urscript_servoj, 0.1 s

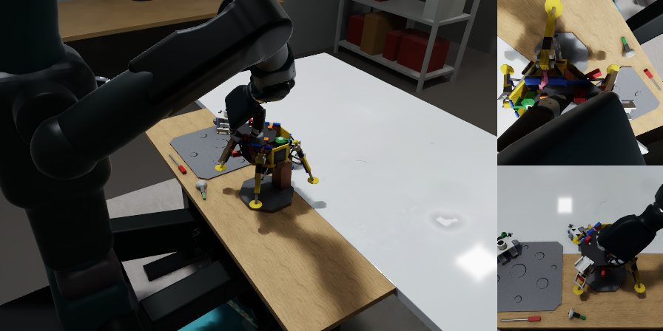R joints -118 -35 134 0 -72 -6 -43, 410 -46 210, 17 20 -97, -72 70 2, 15, tips -31 64 213, -23 97 206, -28 67 143, -46 80 131, -69 90 130. L joints 45 26 31 -37 -23 -18 -18, 183 287 259, 61 -79 12, 79 62 7, 17, tips 8 76 217, 2 114 213, 16 74 153, 34 84 140, 58 94 142. Camera -34 -789 747, 42 69 -58, 85 -52 -1
servoj([-2.0597, -0.6156, 2.3341, 0.0041, -1.2535, -0.1123, -0.7588]) # right
rq_move(215) # right
set_thumb([-0.031, 0.064, 0.213]) # right
set_index([-0.023, 0.097, 0.206]) # right
set_middle([-0.028, 0.067, 0.143]) # right
set_ring([-0.046, 0.080, 0.131]) # right
set_little([-0.069, 0.090, 0.130]) # right
servoj([0.7881, 0.4451, 0.5476, -0.6407, -0.4037, -0.3177, -0.3118]) # left
rq_move(209) # left
set_thumb([0.008, 0.076, 0.217]) # left
set_index([0.002, 0.114, 0.213]) # left
set_middle([0.016, 0.074, 0.153]) # left
set_ring([0.034, 0.084, 0.140]) # left
set_little([0.058, 0.094, 0.142]) # left

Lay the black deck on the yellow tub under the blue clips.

servoj([-2.0542, -0.6270, 2.3466, 0.0369, -1.2673, -0.1165, -0.7713]) # right
rq_move(255) # right
set_thumb([-0.031, 0.063, 0.213]) # right
rq_move(197) # left
set_index([0.002, 0.113, 0.213]) # left
